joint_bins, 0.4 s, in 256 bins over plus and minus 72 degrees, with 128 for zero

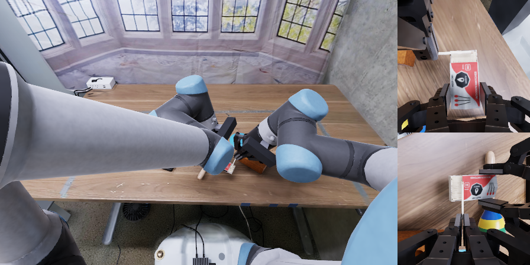R joints -197 -100 143 -139 -65 193, 389 -121 106, 21 38 -90, 44 79 43, 2. L joints -225 -78 123 -140 -109 74, 383 -54 86, -16 -30 -94, -87 49 0, 34. Camera 10 7 619, 69 1 -72, -1 -100 -2

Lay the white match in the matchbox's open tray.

128 129 128 127 128 128 0 128 128 128 128 128 128 0
